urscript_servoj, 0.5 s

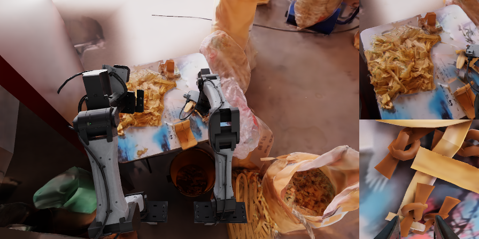R joints 6 133 113 -68 0 -54, 455 -109 41, 3 0 -100, 87 -49 2, 30. L joints 10 73 104 -71 12 10, 307 178 399, 77 -7 -63, -10 -100 -1, 98. Camera -101 0 974, 48 1 -88, 1 -100 0
servoj([0.1113, 2.3293, 1.9672, -1.1796, 0.0022, -0.9502]) # right
rq_move(176) # right
servoj([0.1788, 1.2708, 1.8066, -1.2348, 0.2068, 0.1789]) # left
rq_move(0) # left

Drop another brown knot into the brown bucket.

servoj([0.1132, 2.3770, 1.9529, -1.1584, 0.0056, -0.9607]) # right
rq_move(175) # right
